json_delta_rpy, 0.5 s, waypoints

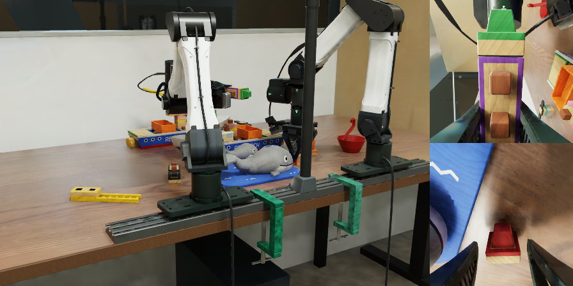R 205 -156 34, 0 0 -100, 43 -90 0, 48. L 357 -2 207, 6 -100 2, 1 -2 -100, 31. Camera -784 651 379, 86 -46 -24, -47 -88 0

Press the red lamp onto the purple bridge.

{"right": {"position": {"x": -1.1, "y": -0.5, "z": -3.2}, "rotation": {"roll": -0.1, "pitch": 0.3, "yaw": 0.1}, "grip": 0.20}, "left": {"position": {"x": 0.1, "y": 0.0, "z": 0.0}, "grip": 0.20}}
